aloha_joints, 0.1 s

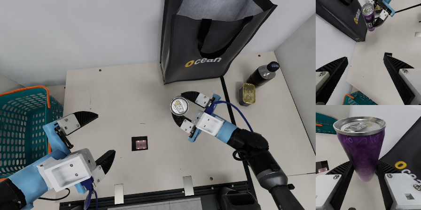R joints -3 71 -34 -82 -44 36, 337 -133 201, 69 66 -31, 72 -56 41, 55. L joints -28 57 -68 -17 58 62, 242 101 298, 54 -54 -65, -84 -24 -49, 96. Camera 167 -40 716, 32 -3 -95, -11 -99 -1
[-0.496, 1.000, -1.188, -0.301, 1.010, 1.087, 1.00, -0.049, 1.234, -0.593, -1.431, -0.767, 0.628, 0.57]

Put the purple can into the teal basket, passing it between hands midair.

[-0.541, 1.115, -1.267, -0.370, 1.031, 1.290, 1.00, 0.193, 1.294, -0.687, -1.483, -0.713, 0.555, 0.15]
